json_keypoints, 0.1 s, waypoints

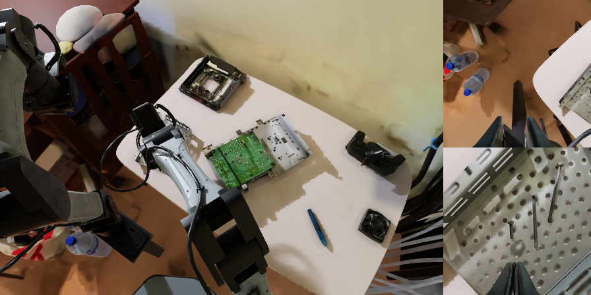R 229 249 37, 18 34 -92, 85 -52 -3, 4. L 155 431 211, 13 14 -98, 74 -68 0, 18. Camera 34 -71 789, 36 23 -90, 54 -84 0
{"right": {"points": [207.3, 207.5, 147.4, 218.6, 254.9, 37.1, 239.3, 242.4, 36.5]}, "left": {"points": [139.2, 414.7, 328.5, 168.6, 418.2, 210.6, 140.4, 444.1, 210.6]}}

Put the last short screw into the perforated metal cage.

{"right": {"points": [204.0, 212.3, 136.0, 218.1, 257.4, 25.2, 235.5, 247.5, 25.2]}, "left": {"points": [138.9, 414.4, 328.6, 168.4, 417.7, 210.7, 139.7, 444.3, 210.8]}}
